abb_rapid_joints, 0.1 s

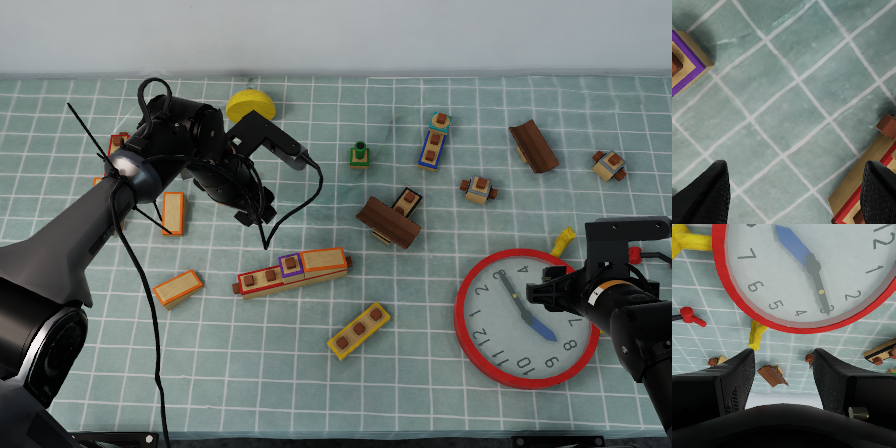R joints 3 55 -30 -7 37 6, 234 -297 138, 52 -2 -85, -2 100 -4, 47. L joints -24 104 -80 -9 63 22, 346 126 117, 8 -13 -99, -66 -75 5, 55. Camera -7 -3 852, 40 0 -92, 1 -100 0
T_ROB_R: MoveAbsJ [2.9,55.4,-30.1,-6.6,37.4,6.4], vmax, fine, tool0;
T_ROB_R: g_MoveTo 46.7;
T_ROB_L: MoveAbsJ [-24.0,104.4,-80.2,-9.0,62.5,21.6], vmax, fine, tool0;
T_ROB_L: g_MoveTo 54.6;

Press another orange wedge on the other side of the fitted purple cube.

T_ROB_R: MoveAbsJ [2.2,54.6,-30.6,-6.2,37.2,5.4], vmax, fine, tool0;
T_ROB_R: g_MoveTo 47.8;
T_ROB_L: MoveAbsJ [-16.7,106.6,-81.6,-6.5,65.1,10.2], vmax, fine, tool0;
T_ROB_L: g_MoveTo 55.5;
